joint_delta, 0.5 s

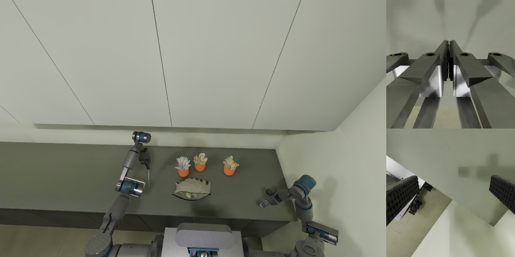R joints 142 -48 -94 -118 70 141 2, 341 -401 208, 23 4 -97, 58 -81 10, 92. L joints -148 -86 109 -48 -23 108 -18, 585 415 119, -9 -3 -100, 9 -100 3, 1. Camera -41 18 1283, 67 4 -74, 5 -100 -1

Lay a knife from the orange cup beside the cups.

L521513486497493455523499
